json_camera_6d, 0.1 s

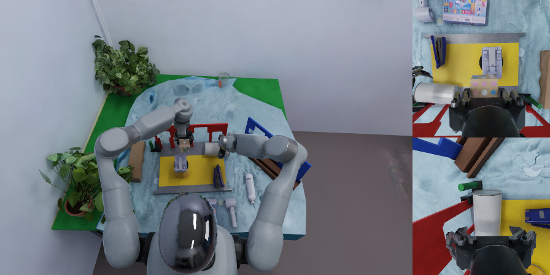R 73 62 1477, -20 15 97, -5 99 -16, 97. L -117 41 1350, -1 55 83, -100 4 -3, 56. Camera 1397, 1 -55 -84
{"right": {"position": [0.073, 0.062, 1.477], "rotation": [0.979, 0.084, 0.187, -0.054, 0.985, -0.161], "gripper": 0.097}, "left": {"position": [-0.117, 0.041, 1.350], "rotation": [0.049, 0.833, -0.551, -0.999, 0.037, -0.032], "gripper": 0.056}}

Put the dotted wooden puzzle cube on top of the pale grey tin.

{"right": {"position": [0.069, 0.066, 1.505], "rotation": [0.979, 0.083, 0.187, -0.053, 0.986, -0.159], "gripper": 0.098}, "left": {"position": [-0.117, 0.041, 1.350], "rotation": [0.048, 0.833, -0.551, -0.999, 0.037, -0.030], "gripper": 0.015}}
